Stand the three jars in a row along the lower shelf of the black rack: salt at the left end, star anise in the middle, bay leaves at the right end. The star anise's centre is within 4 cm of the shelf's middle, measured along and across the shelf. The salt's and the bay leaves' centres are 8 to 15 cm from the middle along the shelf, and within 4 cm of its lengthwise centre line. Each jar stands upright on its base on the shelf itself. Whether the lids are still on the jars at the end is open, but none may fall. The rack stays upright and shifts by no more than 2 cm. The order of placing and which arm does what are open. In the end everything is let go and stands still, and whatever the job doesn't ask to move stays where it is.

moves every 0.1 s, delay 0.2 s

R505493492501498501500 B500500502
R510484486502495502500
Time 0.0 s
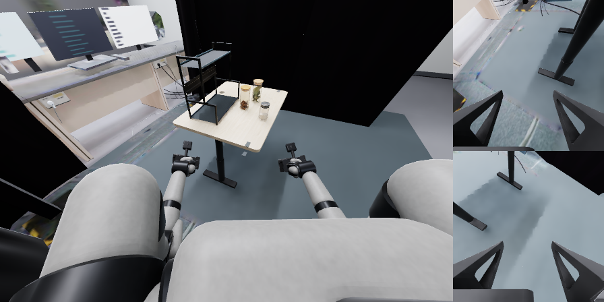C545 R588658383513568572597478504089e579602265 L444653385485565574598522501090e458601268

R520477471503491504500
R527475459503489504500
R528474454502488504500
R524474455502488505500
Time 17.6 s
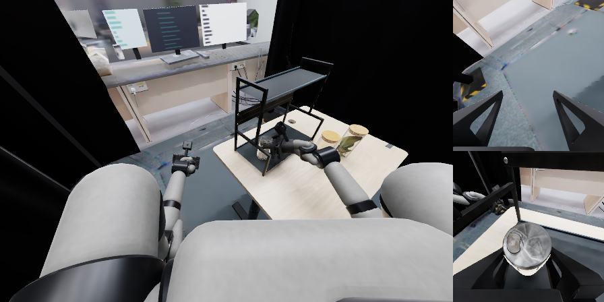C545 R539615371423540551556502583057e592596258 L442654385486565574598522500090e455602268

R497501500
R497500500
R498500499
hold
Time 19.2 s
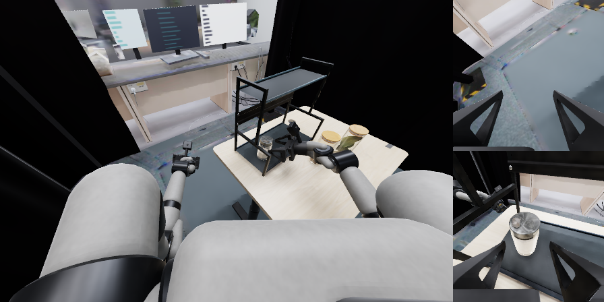C545 R550611365424538552556499583085e596596251 L442654385486565574598522500090e455602268

R524468485498504500500
R526458488499505499500
R524460490498504500500
R530465492498505500500e510490497
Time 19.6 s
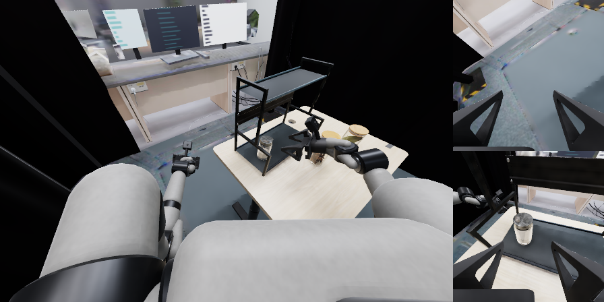C545 R562597360427538557561499579088e599594244 L442654385486565574598522500090e455602268

R537470493498507500500e510490496
R537481494498507500500
R533492495498506500500
R532498496498505501500
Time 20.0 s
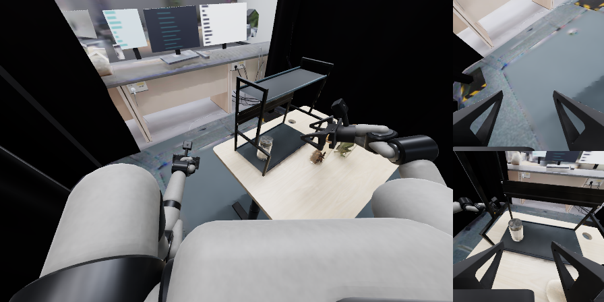C545 R577583358433539563568498573088e602591243 L442654385486565574598522500090e455602268

R534503496498506501500
R534506495498506501500
R533508495498506500500
R531509496499506500500
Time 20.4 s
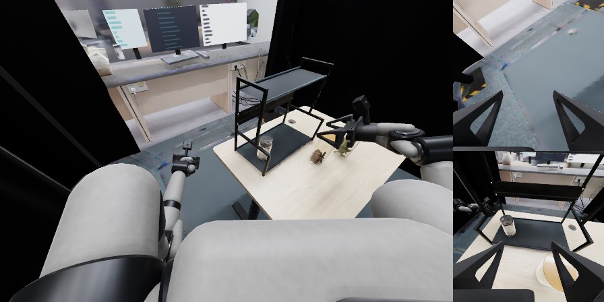C545 R590583356438539568574500567088e602591241 L442654385486565574598522500090e455602268

R528510496500505500500
R524510496499505500500e502497492
R519508497499504500500e503497493
R510504498
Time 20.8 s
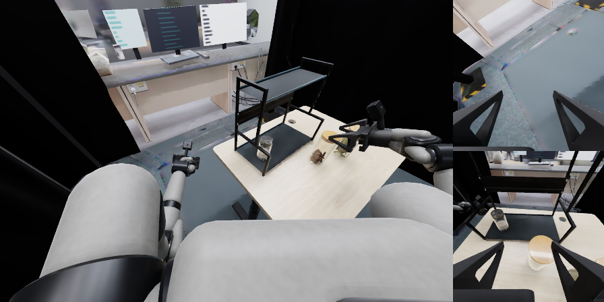C545 R601586355443539572578500562088e602591239 L442654385486565574598522500090e455602268

R508503498500502500500
R509504498
R510505499500502500500
R509504499
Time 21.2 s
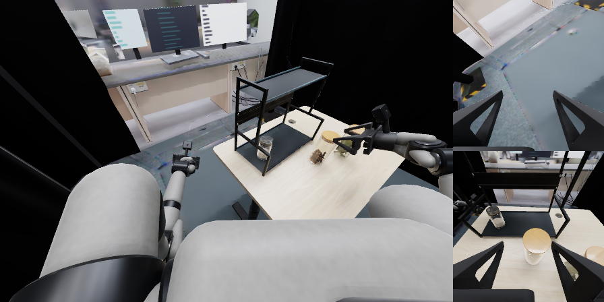C545 R605588354445540574580501560088e602590238 L442654385486565574598522500090e455602268

R508503499500502499500
R509504498
R508504498499502500500
R508503499
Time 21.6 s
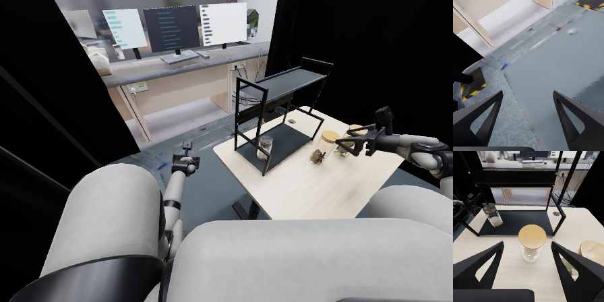C545 R608590354447540575581500558088e602591237 L442654385486565574598522500090e455602268

R505502499
R503501499
hold
hold
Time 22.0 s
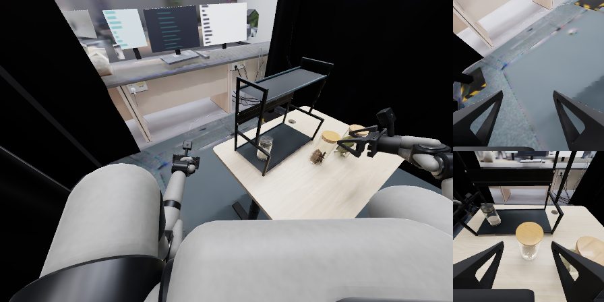C545 R610590354447540575582501557088e602591237 L442654385486565574598522500090e455602268

R498509505
R494517510
R489525516
R490525519
R494516514
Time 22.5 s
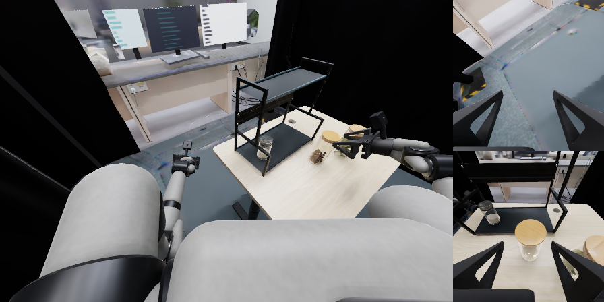C545 R608596356447541574582502557088e602591238 L442654385486565574598522500090e455602268

R495510513
R494511516
R491513515
R495508511
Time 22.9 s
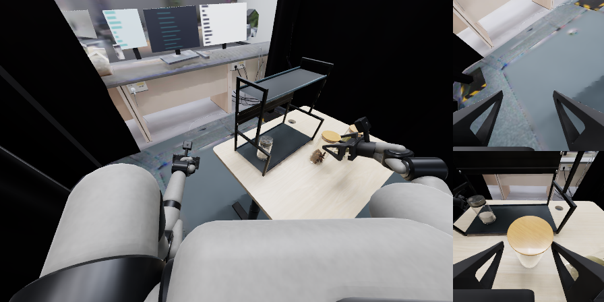C545 R603605362447541574582501558088e601592241 L442654385486565575598522500090e455602268

R499501507501501499460
R500498504501501499460
R501499502501501500460
R500499501501501500460
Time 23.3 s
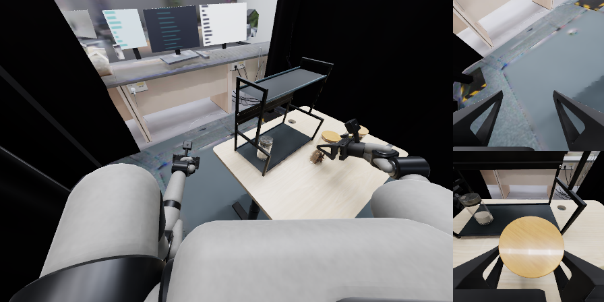C545 R602607365448541574582501557070e601592243 L442654385486565574598522500090e455602268

R500499501500500500460
R501500501500500500460
R500491501
R499481501
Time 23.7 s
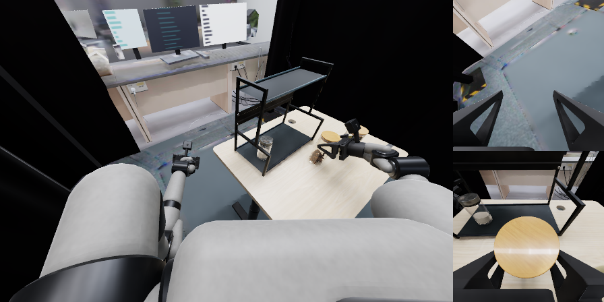C545 R602607365448541575582501557066e601592243 L442654385486565574598522500090e455602268

R494469503500498500490
R488459506501496500490
R490472505502496500490
R496487502
R499498499
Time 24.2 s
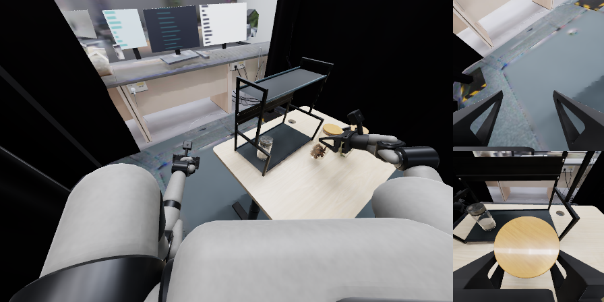C545 R600596367446540574581500559066e603590245 L442654385486565574598522500090e455602268

hold
hold
hold
hold
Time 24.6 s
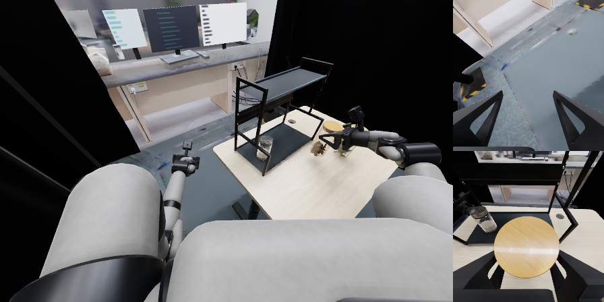C545 R599596367446541574581500559066e603590246 L442654385486565574598522500090e455602268

hold
hold
hold
R486500505499495500490
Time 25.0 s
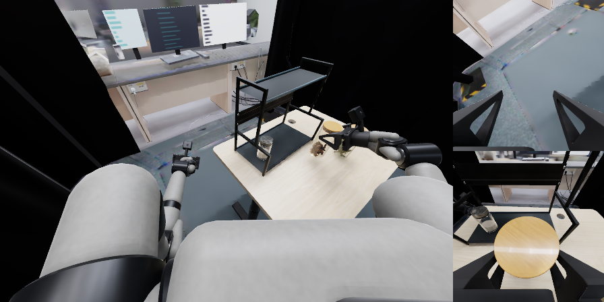C545 R599596366446540574581501559066e603590246 L442654385486565574598522500090e455602268

R472500511499490500490
R475498510500491499490
R478494511502491498490
R472496514502490499490
R464498515501487500490
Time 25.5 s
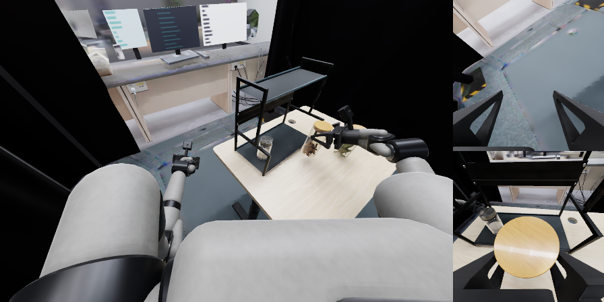C545 R590596370437541566573502568066e605588251 L442654385486565574598522500090e455602268

R479496510502492499490
R481495513502495498490
R475498517502495498490
R466498519501493499490
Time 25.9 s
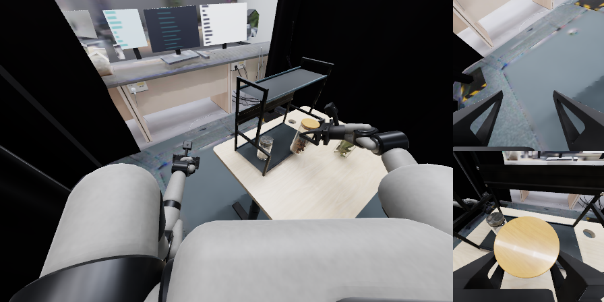C545 R579597374429541557564503577066e605585257 L442654385486565575598522500090e455602268

R481494515502496500490
R483493517503499500490
R480499518
R475501517
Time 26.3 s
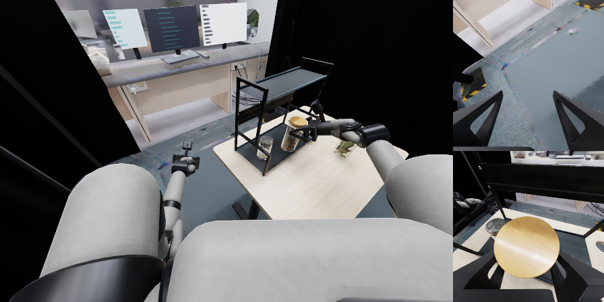C545 R570597379425541552558503581066e605583263 L442654385486565574598522500090e455602268

R485497513
R492500511
R492506509
R490509507
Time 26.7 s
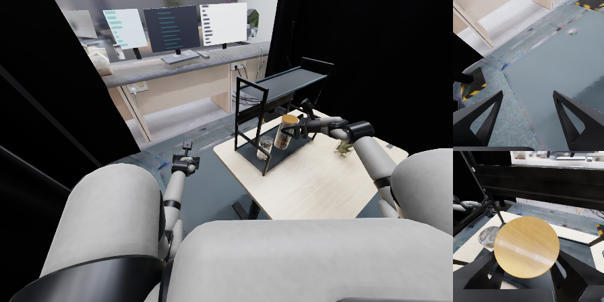C545 R563598383425541552558502581066e602584268 L442654385486565574598522500090e455602268

R491505507
R494501507
R496498505
R497500504
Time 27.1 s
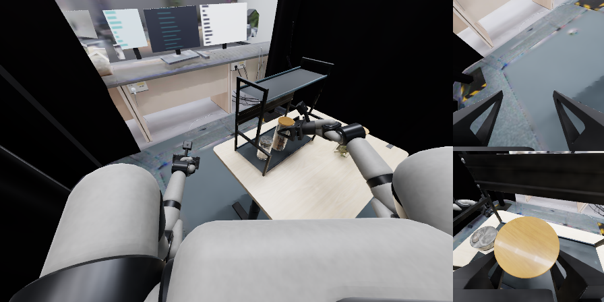C545 R561602385425541552558503581066e600584270 L442654385486565574598522500090e455602268

R497503503
R496506503
R497505503
R497503502501500500525
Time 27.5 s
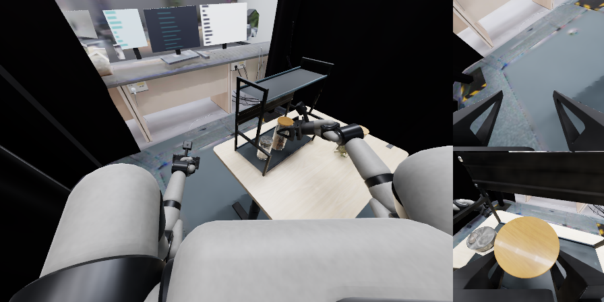C545 R560603386425541553558502581066e599585270 L442654385486565574598522500090e455602268

R498501502501500499525
R498500502501500499523
R498500501501500499505
R498500501
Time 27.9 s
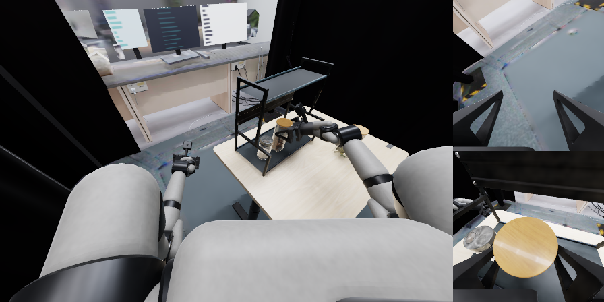C545 R560604386425541552558502581088e599585270 L442654385486565574598522500090e455602268

R498501501
R498501501
hold
hold
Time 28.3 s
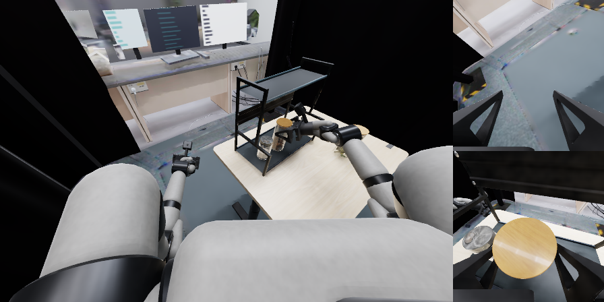C545 R560604387426541553558501581088e599585271 L442654385486565574598522500090e455602268

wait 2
R506499495
R513497490
R523495483
R528499476
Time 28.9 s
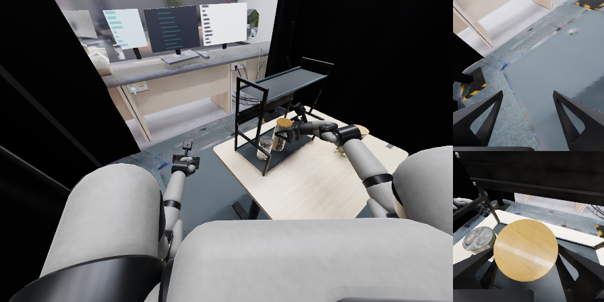C545 R561602386426540554559499581088e600585269 L442654385486565574598522500090e455602268

R520502481
R520500484498501500500
R525495482499503501500
R533494480499505500500
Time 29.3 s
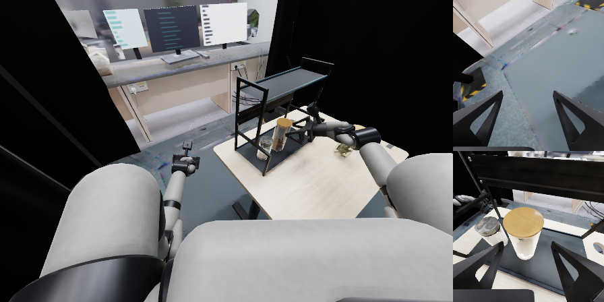C545 R570601380427540555560499580088e603585263 L442654385486565575598522500090e455602268

R519501485498502501500
R518502488497505501500
R527497488498509501500
R536493488499512500500
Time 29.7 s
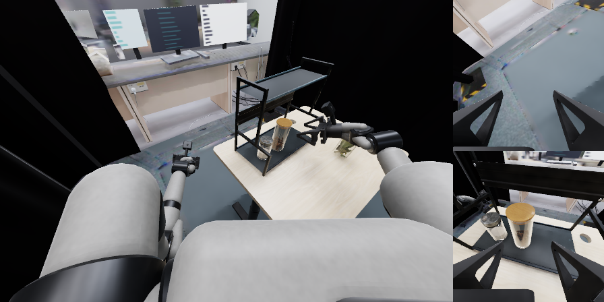C545 R580597375430539559564499577088e605586256 L442654385486565574598522500090e455602268

R521499491498508501500
R519498491498507501500
R525491490498509501500
R535486490499512501500
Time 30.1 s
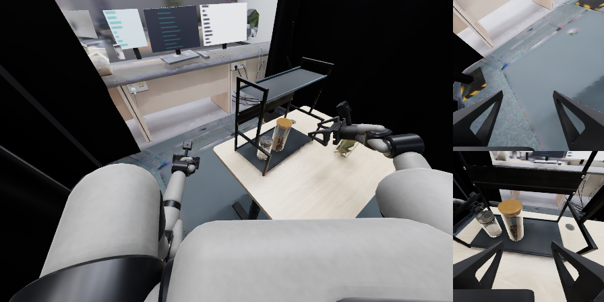C545 R591594372438540568574499568088e605587251 L442654385486565574598522500090e455602268

R519493493499507501500
R526490490499510502500
R539481487499514502500
R545483488499516501500
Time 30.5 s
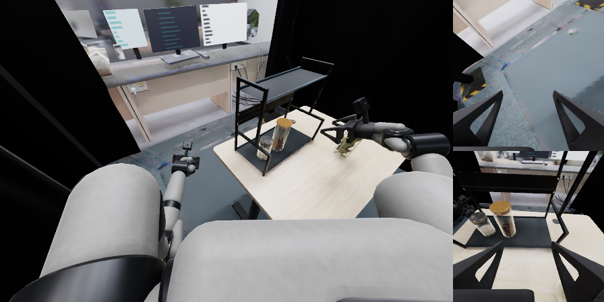C545 R603589369448540576582499557088e605587248 L442654385485565574598522500090e455602268

R535496490499513502500
R532502490499511502500
R522504492499508502500
R523509493499508501500
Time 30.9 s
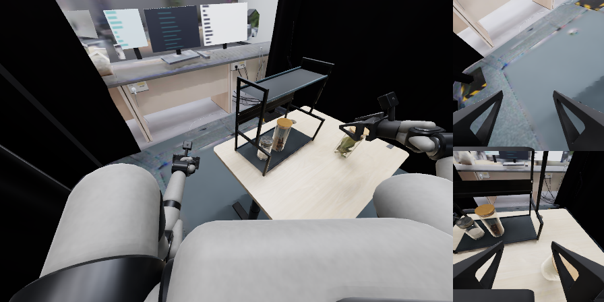C545 R620583365465539585592498539088e604588247 L442654385486565574598522500090e455602268

R526512493499509501500
R529512492499510501500
R523510493499508501500
R512506495499504501500
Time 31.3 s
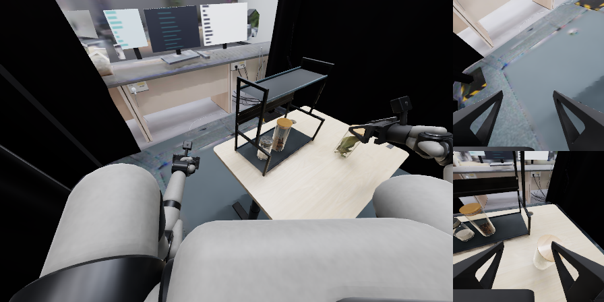C545 R628585363473539588595499530088e603589245 L442654385486565574598522500090e455602268

R511507495499504500500
R512507496499504500500
R513508496499505501500
R511506496500504500500
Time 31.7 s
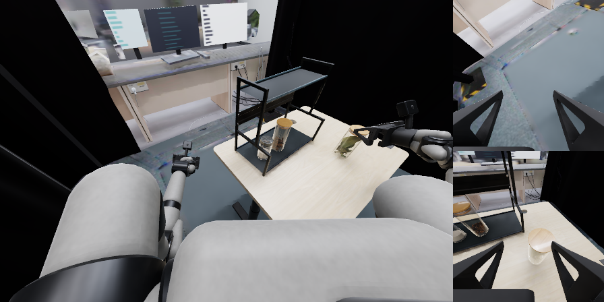C545 R634588362479539590597500523088e602590245 L442654385486565574598522500090e455602268

R509505496
R509505496500503500500
R509505497499503501500
R508505497499503501500
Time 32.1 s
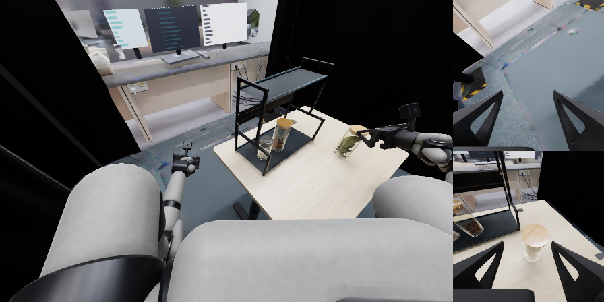C545 R637589361483539591598500519088e601591245 L442654385486565574598522500090e455602268

R506504497
R503502498
R503501498
R503501498
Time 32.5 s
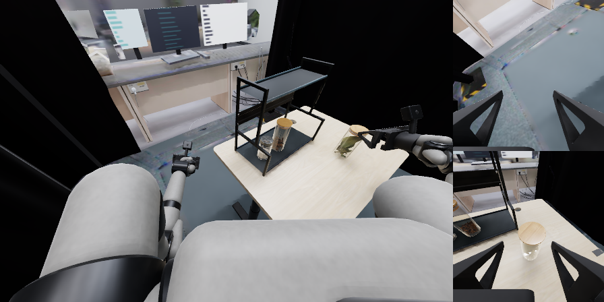C545 R639590361485539591599500517088e601591245 L442654385486565574598522500090e455602268

R502502498
R502502498
R502501499
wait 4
R499508506
R499517513
R498525521
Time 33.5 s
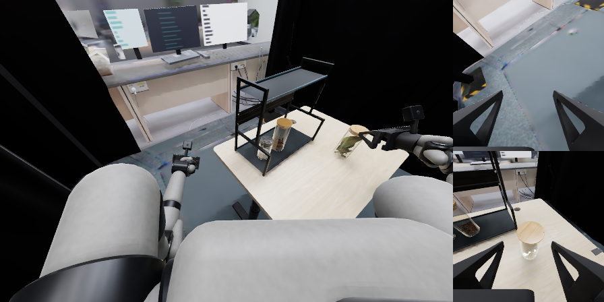C545 R640591361485539591599500516088e601591245 L442654385486565575598522500090e455602268

R499523525
R499511518
R498509515
R499511519
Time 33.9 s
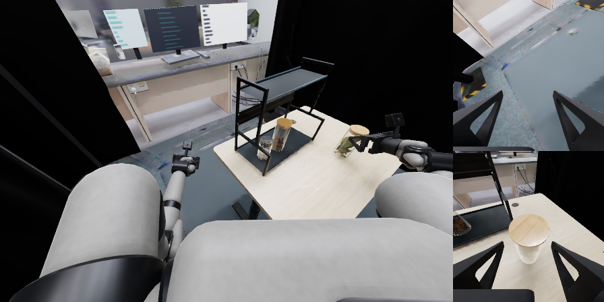C545 R639602367485541590599502516088e601592249 L442654385486565574598522500090e455602268

R496512519
R497507514
R499500509502500499460
R499498505502500499460
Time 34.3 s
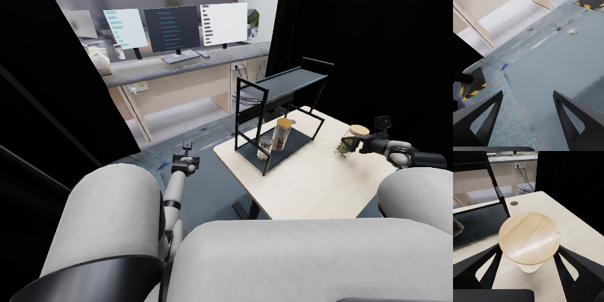C545 R638607373485541590599501516088e600591253 L442654385486565574598522500090e455602268

R499499502501500500460
R499500501500500500460
R499500501500500500460
R499500501500500500460
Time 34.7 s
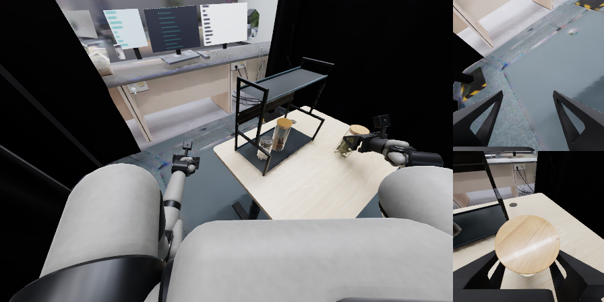C545 R639607374485540591599500516066e600591254 L442654385486565574598522500090e455602268

R498490502
R498482501
R490469504501497500490
R486460506502496500490
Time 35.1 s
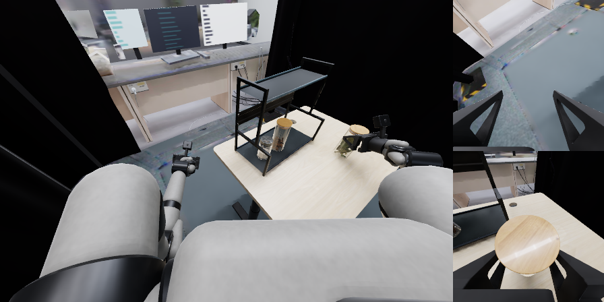C545 R638606374486541590599501515066e601591254 L442654385486565574598522500090e455602268

R489470506502496499490
R495484503
R499496500
R499498499
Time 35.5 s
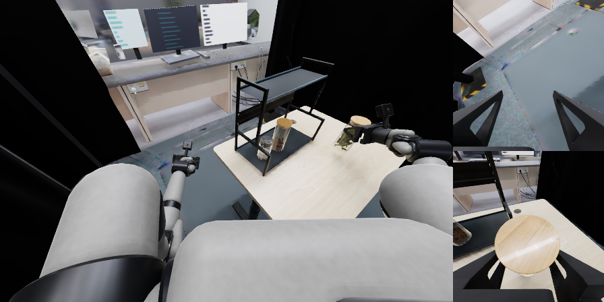C545 R635597376483539590598499518066e602589255 L442654385486565574598522500090e455602268

R500498499
R500498499
R500497500
hold
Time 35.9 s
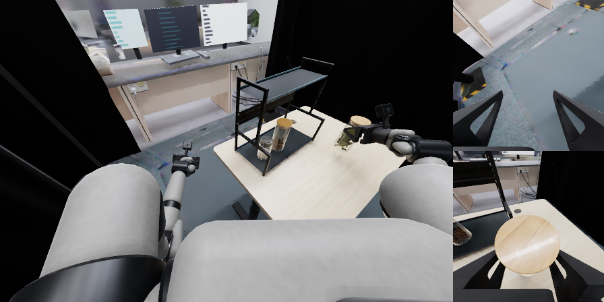C545 R635597376483539590598500519066e602589255 L442654385486565574598522500090e455602268

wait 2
R486497504500496501490
R472496508500493501490
R462497512500491500490
R460497513500490500490
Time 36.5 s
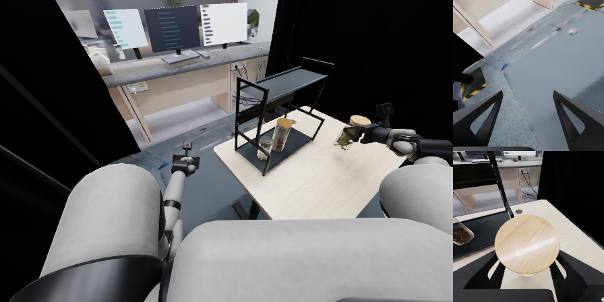C545 R631596377479539589597501523066e602589256 L442654385486565575598522500090e455602268

R465498512500491500490
R465497512501491499490
R464497512501490499490
R464497512501490499490
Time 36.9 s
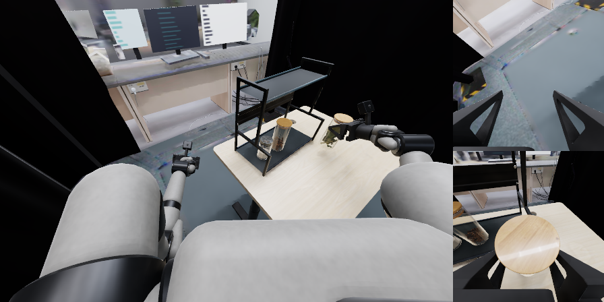C545 R616597381467540586594502535066e602588258 L442654385486565574598522500090e455602268

R467495512501491499490
R466495513502491499490
R466495514502491499490
R469497519501494499490
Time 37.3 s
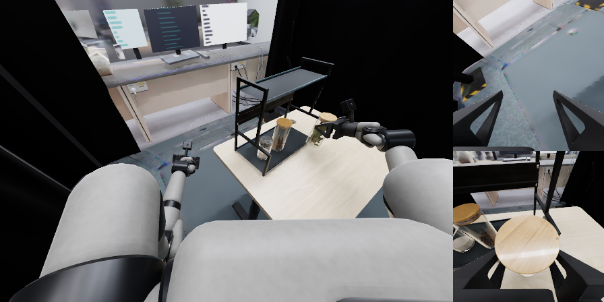C545 R603597385457540581589503546066e602587261 L442654385486565574598522500090e455602268

R473498524501496499490
R475496525502497500490
R481496525
R486498525
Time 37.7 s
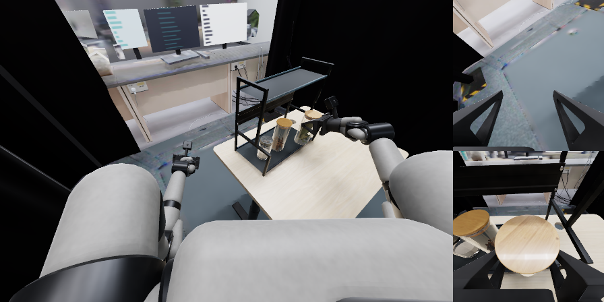C545 R589598393449541576584503555066e600585268 L442654385486565574598522500090e455602268

R487498522
R490497515
R493500511
R495504509
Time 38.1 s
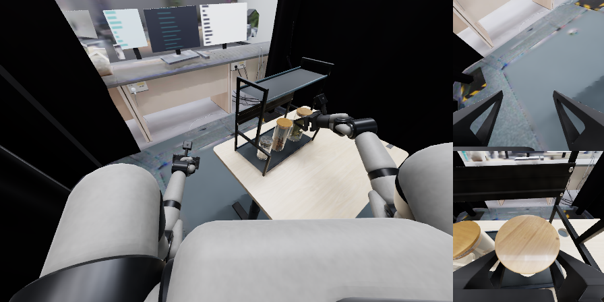C545 R585599400449540576584503555066e598583275 L442654385486565574598522500090e455602268

R494507508
R493506507
R495502507
R496502505
